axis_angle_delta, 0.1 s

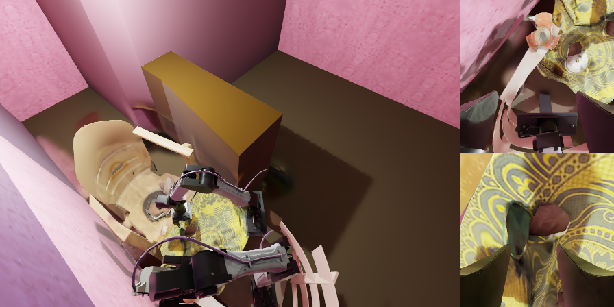R 367 -151 101, -1 7 -100, -99 -17 0, 51. L 272 187 545, 49 -2 -87, 0 -100 2, 87. Camera 136 265 1327, -3 -58 -82, -100 5 0

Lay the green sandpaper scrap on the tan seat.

right position: 1.5 0.3 -0.7; rotation: 0.27 -0.48 -0.83 2.9; gripper: 5.0
